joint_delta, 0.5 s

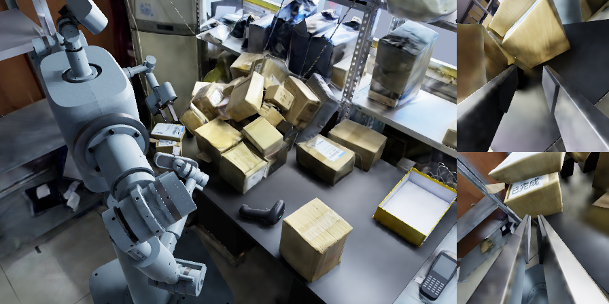R joints 104 -98 -135 -82 42 54 -19, 248 225 67, 11 82 -56, 84 -38 -38, 8. L joints -89 -60 77 -77 -91 103 149, 361 469 48, -1 -90 -44, -70 32 -64, 36. Camera -76 -810 1089, 37 63 -68, 86 -50 0

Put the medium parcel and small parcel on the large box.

R533476489573527478468499 L555475475428501477469499
